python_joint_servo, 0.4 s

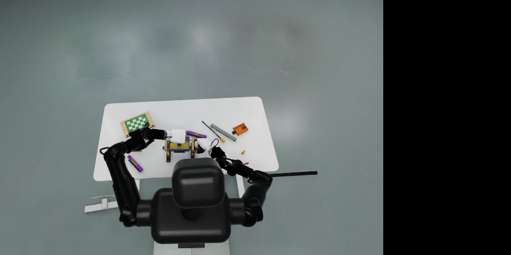R joints 42 -21 21 87 -87 -7 -30, 420 -15 58, 1 87 -50, 100 -1 -1, 43, tips -45 117 186, -46 179 203, -49 123 148, -68 130 138, -88 137 128. L joints -90 23 26 -66 113 24 -30, 430 68 127, -1 -2 -100, -2 -100 2, 22, tips 36 112 189, 39 172 200, 43 125 148, 65 130 140, 85 134 133. Camera -90 -7 1309, 47 0 -88, -1 -100 0
right.servo_j([0.731, -0.374, 0.363, 1.520, -1.513, -0.116, -0.518])
right.gripper.move(0.043)
right.move_thumb(-0.045, 0.117, 0.186)
right.move_index(-0.046, 0.179, 0.203)
right.move_middle(-0.049, 0.123, 0.148)
right.move_ring(-0.068, 0.130, 0.138)
right.move_little(-0.088, 0.137, 0.128)
left.servo_j([-1.569, 0.405, 0.459, -1.158, 1.967, 0.426, -0.526])
left.gripper.move(0.022)
left.move_thumb(0.036, 0.112, 0.189)
left.move_index(0.039, 0.172, 0.200)
left.move_middle(0.043, 0.125, 0.148)
left.move_ring(0.065, 0.130, 0.140)
left.move_little(0.085, 0.134, 0.133)

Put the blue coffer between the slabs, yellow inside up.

right.servo_j([0.737, -0.368, 0.362, 1.513, -1.512, -0.107, -0.513])
right.gripper.move(0.000)
right.move_thumb(-0.045, 0.116, 0.186)
left.gripper.move(0.000)
